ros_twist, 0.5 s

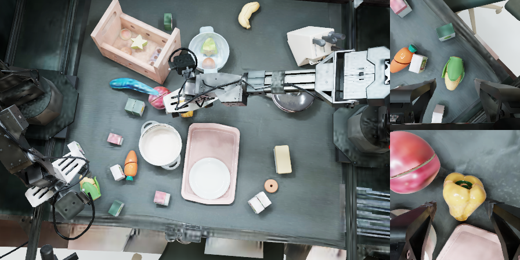R 25 52 32, 6 21 -98, 40 -90 -17, 62. L -219 304 93, -18 -20 -96, -74 67 0, 61. Camera -229 14 939, 21 1 -98, 8 -100 1

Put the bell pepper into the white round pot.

right_twist: {linear: {x: 0.000, y: 0.002, z: 0.001}, angular: {x: 0.01, y: 0.00, z: 0.00}}
right_gripper: {position: 0.044}
left_twist: {linear: {x: 0.001, y: 0.001, z: 0.001}, angular: {x: -0.01, y: 0.00, z: 0.00}}
left_gripper: {position: 0.062}
